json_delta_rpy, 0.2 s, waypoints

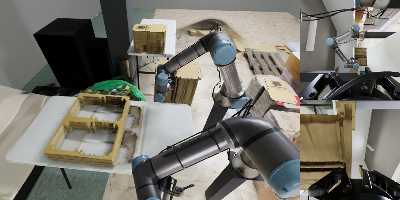R 419 -354 193, -38 -92 0, 0 0 100, 44. L 466 353 264, -19 -98 0, 0 0 -100, 87. Camera 519 698 948, 7 -70 -71, -100 -10 0

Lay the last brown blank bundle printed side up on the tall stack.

{"right": {"position": {"x": -1.1, "y": 36.1, "z": -1.2}, "rotation": {"roll": 0.1, "pitch": -1.0, "yaw": -0.2}, "grip": 0.55}, "left": {"position": {"x": 0.2, "y": 0.2, "z": -0.2}, "grip": 1.00}}
